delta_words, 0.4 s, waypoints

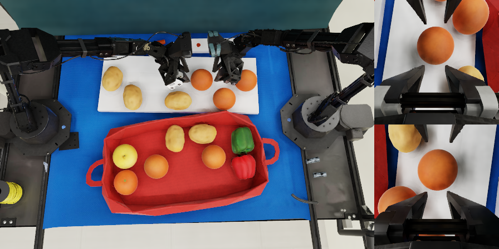R 98 896 461, -51 85 -15, -9 12 99, 34. L 2 890 455, 62 78 -4, 7 -11 -99, 35. Camera 977, 0 95 30, 100 0 0

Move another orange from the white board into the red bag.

R right 3 down 36 near 2 tipnear 1 cw 1 tipright 1 open 1 L left 4 down 38 near 4 tipnear 1 tipleft 1 close 1
